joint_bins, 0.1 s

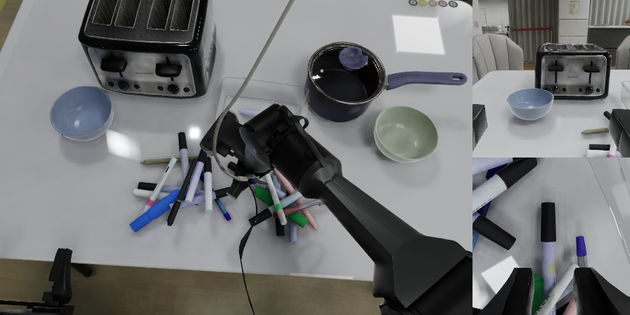R joints 37 114 -96 -5 60 -16, 372 -36 95, 21 8 -97, 83 -54 13, 26. L joints -2 2 0 2 4 -3, 181 284 193, 100 -3 4, -2 -100 -5, 88. Camera 111 -14 692, 42 1 -91, 3 -100 0

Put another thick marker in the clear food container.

128 128 130 128 126 129 79 128 128 128 128 128 128 255
